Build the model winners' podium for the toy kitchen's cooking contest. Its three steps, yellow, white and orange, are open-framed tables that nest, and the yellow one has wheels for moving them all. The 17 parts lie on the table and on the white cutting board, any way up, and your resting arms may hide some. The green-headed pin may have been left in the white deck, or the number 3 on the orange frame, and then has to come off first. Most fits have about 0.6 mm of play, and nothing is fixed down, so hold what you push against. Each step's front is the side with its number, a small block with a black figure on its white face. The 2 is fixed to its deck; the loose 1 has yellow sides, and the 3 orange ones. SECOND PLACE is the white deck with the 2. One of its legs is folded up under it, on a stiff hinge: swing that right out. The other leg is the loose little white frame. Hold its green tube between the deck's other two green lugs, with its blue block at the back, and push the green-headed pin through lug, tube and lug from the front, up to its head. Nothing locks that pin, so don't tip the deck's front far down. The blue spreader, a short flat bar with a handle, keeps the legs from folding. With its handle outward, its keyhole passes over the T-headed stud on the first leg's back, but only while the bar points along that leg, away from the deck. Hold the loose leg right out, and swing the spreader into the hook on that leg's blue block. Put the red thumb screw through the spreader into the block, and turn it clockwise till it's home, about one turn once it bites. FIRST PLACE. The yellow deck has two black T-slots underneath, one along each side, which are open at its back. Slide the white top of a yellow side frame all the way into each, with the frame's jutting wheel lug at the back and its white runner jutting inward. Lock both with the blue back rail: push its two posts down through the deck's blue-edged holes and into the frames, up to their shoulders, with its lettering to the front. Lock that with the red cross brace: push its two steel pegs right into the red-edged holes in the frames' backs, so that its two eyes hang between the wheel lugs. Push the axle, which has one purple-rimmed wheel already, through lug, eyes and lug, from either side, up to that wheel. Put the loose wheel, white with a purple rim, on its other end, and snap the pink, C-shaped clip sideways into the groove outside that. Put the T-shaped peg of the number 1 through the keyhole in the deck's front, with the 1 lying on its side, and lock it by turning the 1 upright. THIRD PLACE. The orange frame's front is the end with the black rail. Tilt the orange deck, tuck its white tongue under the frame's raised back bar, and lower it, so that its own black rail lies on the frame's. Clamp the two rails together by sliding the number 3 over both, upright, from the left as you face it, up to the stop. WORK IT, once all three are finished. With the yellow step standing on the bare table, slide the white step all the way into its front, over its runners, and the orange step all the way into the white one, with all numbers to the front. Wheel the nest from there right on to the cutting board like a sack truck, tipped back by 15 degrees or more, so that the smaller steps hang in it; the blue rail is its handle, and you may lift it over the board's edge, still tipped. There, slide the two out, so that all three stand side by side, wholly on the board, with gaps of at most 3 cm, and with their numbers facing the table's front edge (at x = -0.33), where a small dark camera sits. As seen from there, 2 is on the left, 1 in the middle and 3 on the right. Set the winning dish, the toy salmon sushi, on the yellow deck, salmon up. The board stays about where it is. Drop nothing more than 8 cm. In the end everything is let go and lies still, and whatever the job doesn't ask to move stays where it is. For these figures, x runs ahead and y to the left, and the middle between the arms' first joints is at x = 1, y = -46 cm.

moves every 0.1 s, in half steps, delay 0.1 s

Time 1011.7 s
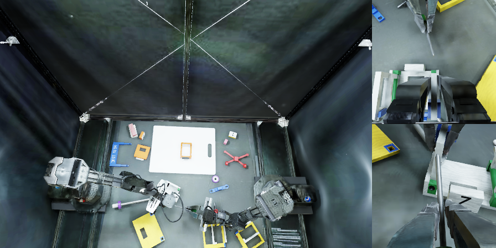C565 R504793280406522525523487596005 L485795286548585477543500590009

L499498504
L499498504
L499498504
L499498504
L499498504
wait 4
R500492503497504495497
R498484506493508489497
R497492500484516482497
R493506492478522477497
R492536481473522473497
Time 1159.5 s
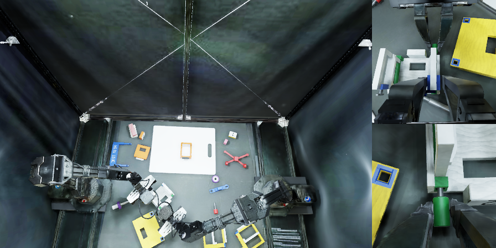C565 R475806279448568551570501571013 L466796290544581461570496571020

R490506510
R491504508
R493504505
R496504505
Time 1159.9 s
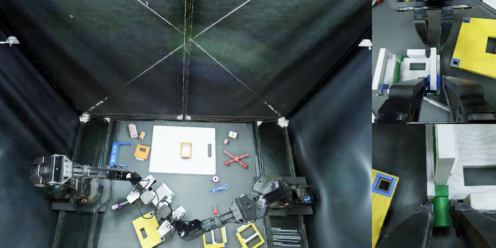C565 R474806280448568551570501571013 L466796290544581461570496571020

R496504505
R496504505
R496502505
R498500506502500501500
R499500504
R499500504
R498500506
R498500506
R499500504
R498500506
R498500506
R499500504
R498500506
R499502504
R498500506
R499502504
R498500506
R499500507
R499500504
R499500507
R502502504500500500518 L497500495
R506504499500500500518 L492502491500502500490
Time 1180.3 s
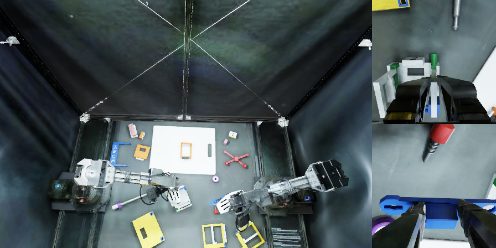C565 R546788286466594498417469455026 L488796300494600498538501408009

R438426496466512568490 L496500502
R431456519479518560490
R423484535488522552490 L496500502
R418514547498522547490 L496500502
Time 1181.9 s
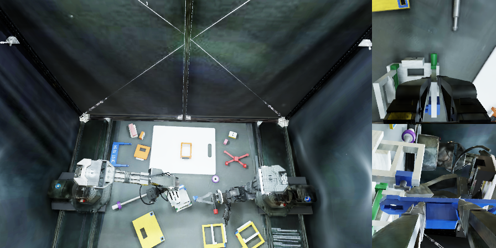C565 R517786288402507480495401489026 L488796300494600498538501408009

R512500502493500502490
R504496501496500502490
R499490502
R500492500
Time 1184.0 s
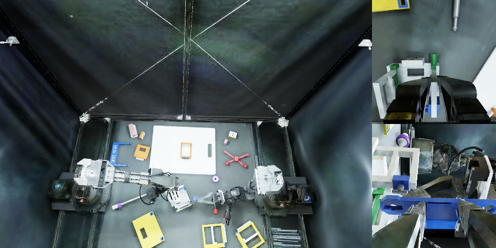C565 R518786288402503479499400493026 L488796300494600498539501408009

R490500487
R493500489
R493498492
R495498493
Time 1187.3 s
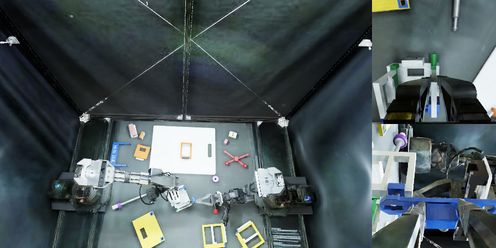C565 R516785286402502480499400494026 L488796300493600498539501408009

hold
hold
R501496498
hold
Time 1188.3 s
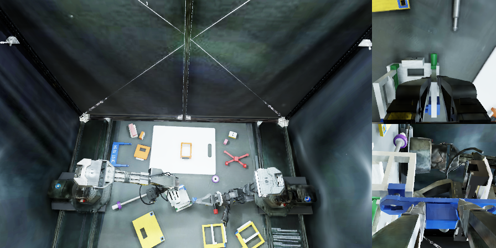C565 R516785286402502480499400494026 L488796300493600498539501408009

R487498487
R489508486498498499490
R490508487
R493504487
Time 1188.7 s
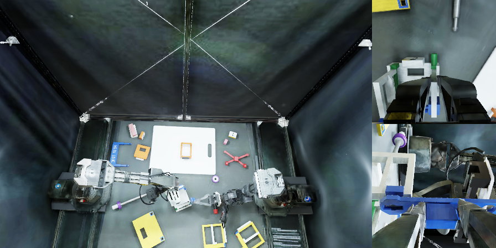C565 R514785286402502481499400494026 L488796300493600498539501408009

R496502489
R499504489
R501502493
R501498496
R501500496
R502500494
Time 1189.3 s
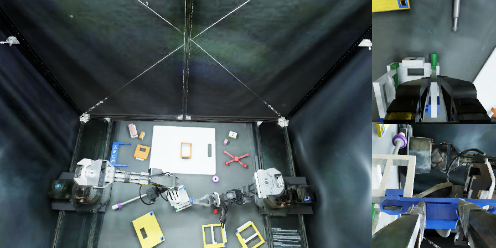C565 R513785285402502481499400494026 L488796300493600498539501408009

R502498494
R502500494
R503500497
R502500494
R502500494
R501500496
R501498496
R502500494
R501500496
R501498496
R502500494
R499502492
R496504492
R493496492
R492488494500500503490
R493488492
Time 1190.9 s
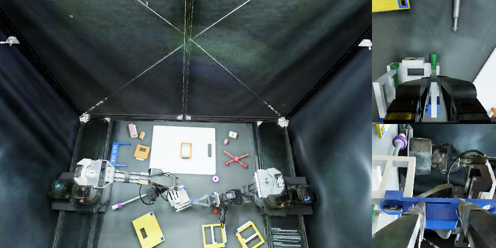C565 R512785285402502481499400494026 L488796300493600498539501408009

R494488495
R497496497500500500490
R500502497
hold
hold
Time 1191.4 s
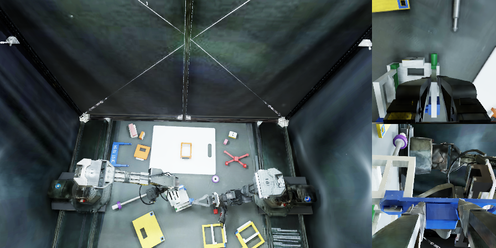C565 R512785285402502481499400494026 L488796300493600498539501408009

hold
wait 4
R495494503491500498490
R492488507481500498490
R491488514467502494490
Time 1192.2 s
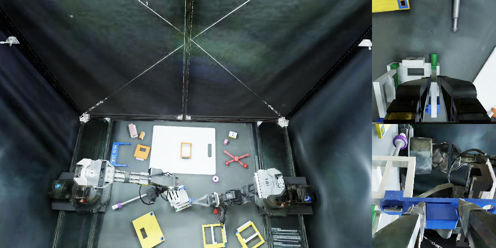C565 R512785285402503481498400497026 L488796300493600498538501408009

R493490518454502491490
R492492519449502487490
R491494518447502486490
R491494518447500483490
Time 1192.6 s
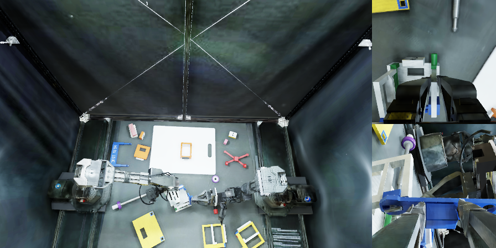C565 R511785288402505482491404525026 L487796300493600498538501408009

R491498518447500480490
R489498517448500481490
R489500517448498481490
R489500517448498481490
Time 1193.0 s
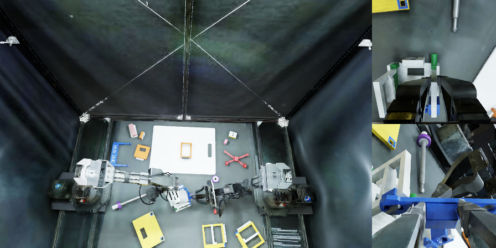C565 R510785291403511480480420556026 L487796300493600498538501408009

R490502515450498480490
R493512512451498478490
R496520512451498478490
R495516509461498484490
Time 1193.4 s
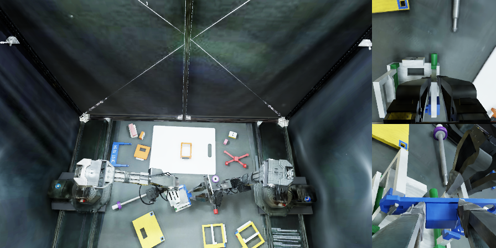C565 R509787294405517475470446579026 L487796300493600498538501408009

R498514506472500487490
R497508503486500491490
R499504502495500496490
R498500499
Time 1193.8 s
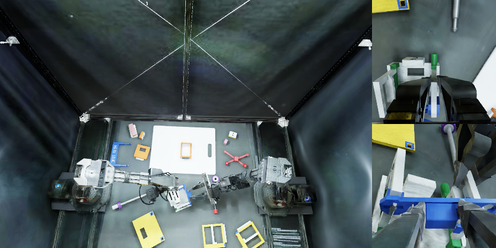C565 R509789295406518472467462587026 L487796300493600498538501408009

R498498496
hold
R498498496
R498498496
hold
R501500496
R501500496
R498498496
R501500496
R501498496
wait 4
R497496497495500496490
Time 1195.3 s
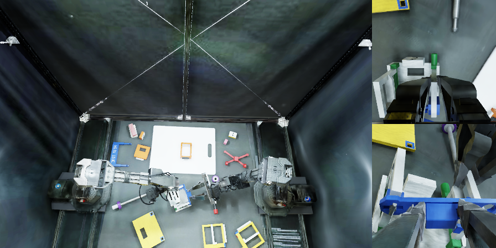C565 R508789295406519472467462587026 L487796300493600498538501408009

R494492501489502491490
R493496505481502485490
R494498508480500481490
R492502507484496485490
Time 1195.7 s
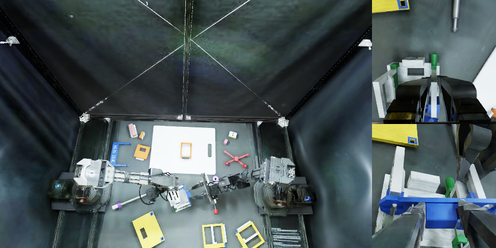C565 R508789295407523472466470589026 L487796300493600498538501408009

R493510505489492488490
R495508503488494493490
R495506503487496494490
R497506503485498496490
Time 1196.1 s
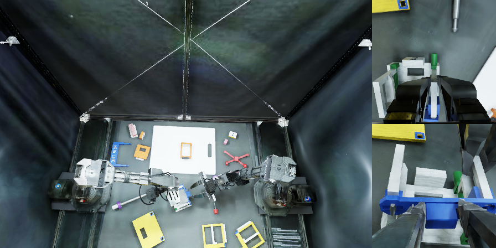C565 R508790295410528467461483591026 L487796300493600498539501408009

R497508503484500495490
R497510503482502493490
R497512503482502491490
R496506505487502494490
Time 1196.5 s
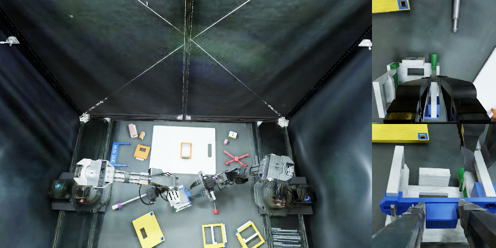C565 R507791295411528464461492592025 L487796300493600498539501408009

R499506504491502495490
R499504504
R497502503
R500502503
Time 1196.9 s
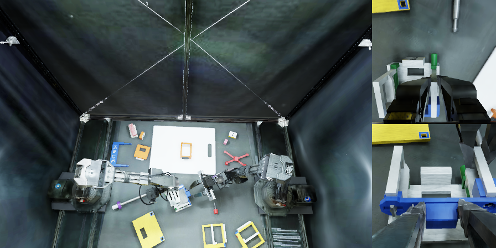C565 R507791295411528463461499592025 L487796300493600498539501408009

R499502502
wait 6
R499502502500500500514
R499502504500500500511
R499502504500500500509
R499504507
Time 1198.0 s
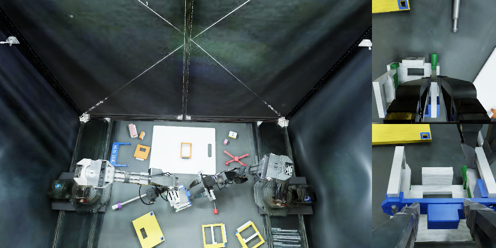C565 R507791295412528463461499592035 L487796300493600498539501408009

R506500505
R513496506
R525490510
R539488516498502499500
R556480514495502491510
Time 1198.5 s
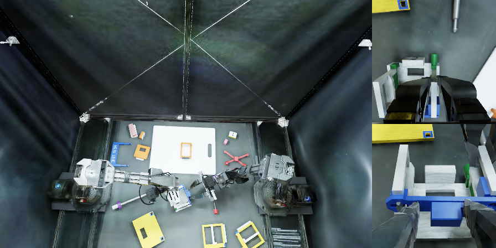C565 R509791295412529462460499592035 L487796300493600498539501408009

R569476507491502482510
R582472491491506467505
R592474479490508456500
R577484490494522454500
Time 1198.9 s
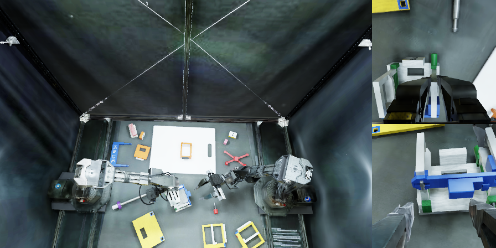C565 R521786294416538461463512592045 L487796300493600498539501408009

R560496499497534453500
R520508514498550458500
R486512520499560463500
R477526515499566463500
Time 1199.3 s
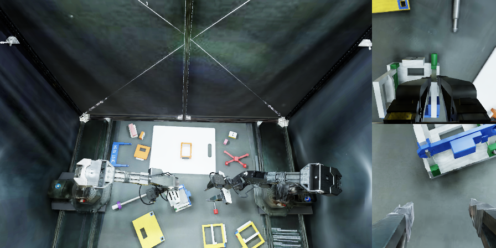C565 R528786294423559478491524597045 L487796300493600498539501408009

R479534506497570462500
R501536493497574462500
R517528485501578464500
R540516476510574469500
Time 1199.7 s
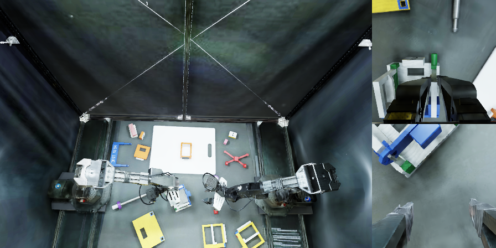C565 R526792294436577507539525589045 L487796300493600498539501408009

R559508468512572469500
R584500460517572470500
R599492454520572470500
R588492445528568479500
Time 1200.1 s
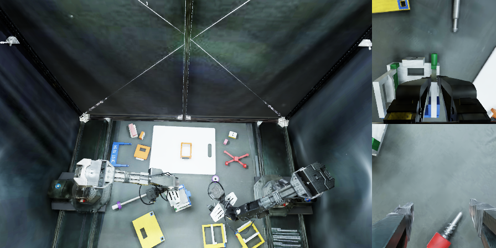C565 R537794287461585535577510563045 L487796300493600498539501408009

R572498440533566485500
R529514436535558498500
R495530437535552508500
R477532453531536512500
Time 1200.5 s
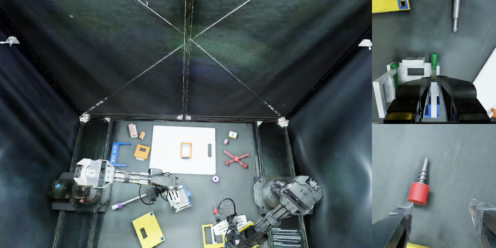C565 R548795276485579560596497528045 L487796300493600498539501408009

R472526467524524512500
R480512486515512507500
R487500500507506503500
R492496509
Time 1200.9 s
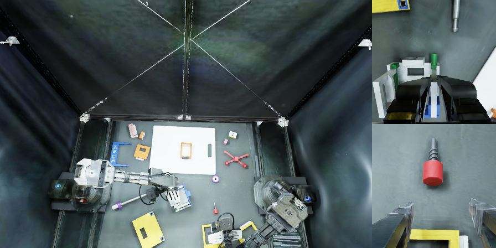C565 R545800270491570571599499514045 L487796300493600498539501408009

R491496511
R493494512
R492494509
R494494511
R494494511
R492494509
R494494511
R494496511
R494496511
R494494511
R494494511
R494494511
R492494509
R494494511
R494496508
R494496508
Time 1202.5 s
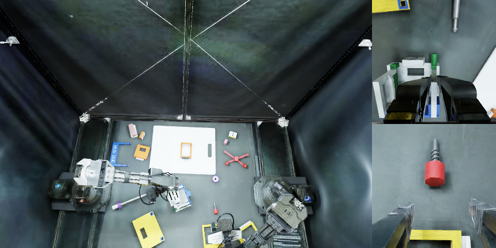C565 R545800270491570571599499514045 L487796300493600498539501408009

R497496510
R497500523501504498500
R495506535503504497500
R495516545504506498500
R494524549504506498500
R496528546504504498500
R498528544
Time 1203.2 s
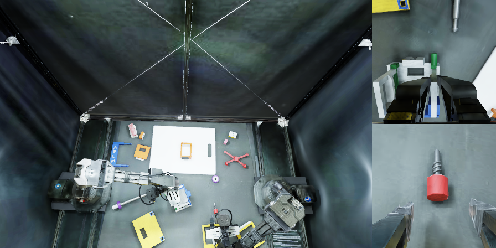C565 R543803275493570571599499511045 L487796300493600498539501408009

R499522536
R502518532
R501512527
R502506523
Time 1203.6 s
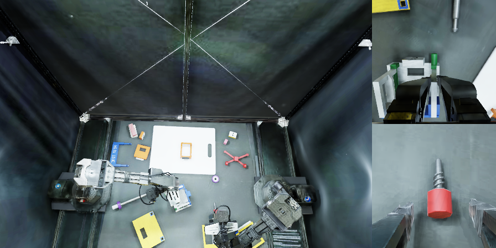C565 R543806279493570571599499511045 L487796300493600498539501408009

R502504517503504500460
R503502515503504500460
R503500515504502498470
R501500514503502497482
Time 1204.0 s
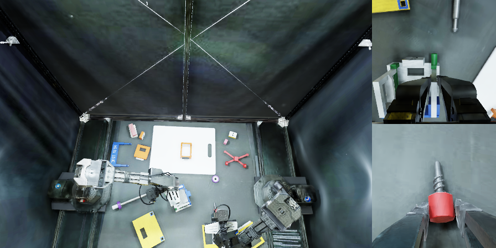C565 R543807279493569572599499510020 L487796300493600498539501408009

R501500514503502497482
R501500514501502498482
R503500513
R501500514
R503500513
R503500513
R499498507
R497496500500500500490
R497496500
R497496500
R497496503
R497496503
R497496503
R497496503
R497496503
R497496503
R497496503
R497496503
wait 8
R498488496
R498478493499500502490
R506460505497498500490
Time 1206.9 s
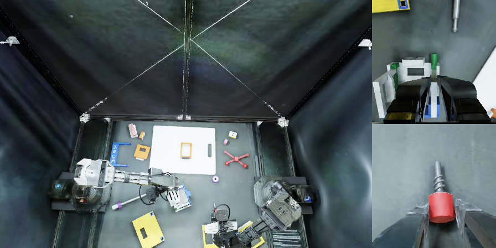C565 R542805280493569572599500510020 L487796300493600498539501408009

R515450517497496497490
R524434535491484492490
R528424551485474493490
R513428567480464499490
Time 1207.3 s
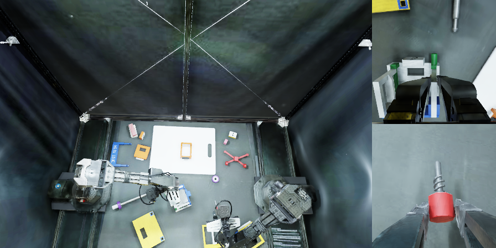C565 R544795282489573568598499517020 L487796300493600498539501408009

R495440576481456505490
R454460579486452517490
R420476577490450525490
R401482572497442529490
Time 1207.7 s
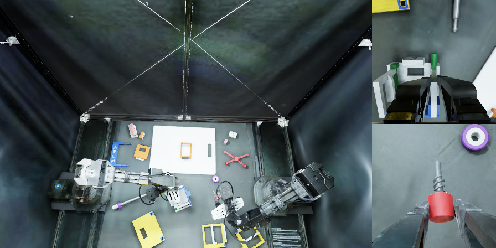C565 R539783294467578553590509543020 L487796300493600498539501408009

R395482569503436531490
R415482560509430528490
R433482551512426523490
R468490536514422514490
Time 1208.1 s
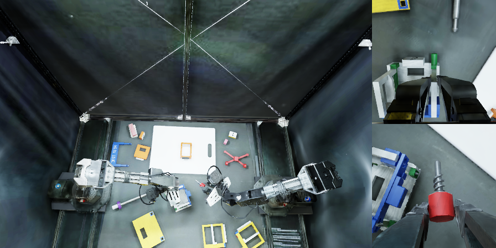C565 R522777306435567536564523573020 L487796300493600498539501408009

R493500525515422507490
R528514507513420500490
R551524495514418496490
R558546483510422490490
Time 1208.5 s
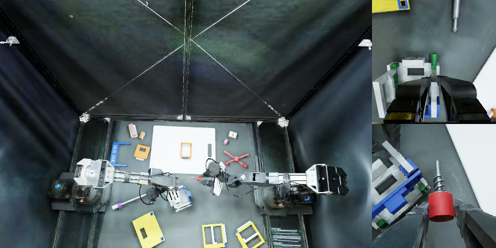C565 R520774311421560512528518594020 L487796300493600498539501408009

R552560478506428489490
R511564480501440498490
R475560490497450510490
R448554501496466520490
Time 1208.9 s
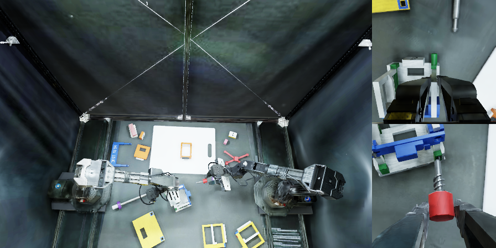C565 R527782309424562480479505598020 L487796300493600498539501408009

R436548512497476526490
R446538516496488520490
R457526514495494516490
R475514508495500509490
